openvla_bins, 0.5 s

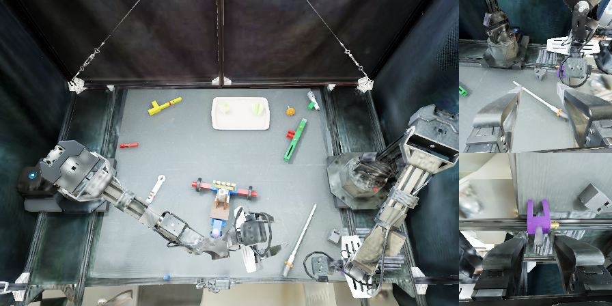R 362 333 836, 24 40 88, -2 -91 42, 25. L 131 204 734, 93 -3 38, 19 89 -41, 49. Camera 974, 2 -41 -91

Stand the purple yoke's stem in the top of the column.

128 128 128 128 128 128 0 128 128 128 128 128 128 205
